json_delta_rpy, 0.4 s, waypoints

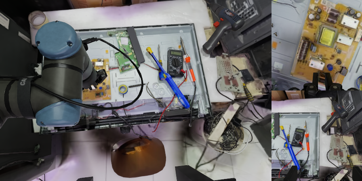R 378 -360 468, 50 0 -87, 1 -100 0, 87. L 482 142 128, 0 0 -100, 31 -95 0, 15. Camera 316 25 708, 23 -7 -97, -10 -99 5

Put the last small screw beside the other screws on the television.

{"left": {"position": {"x": -49.9, "y": -80.4, "z": -30.4}, "rotation": {"roll": 0.0, "pitch": 0.0, "yaw": 7.0}}}
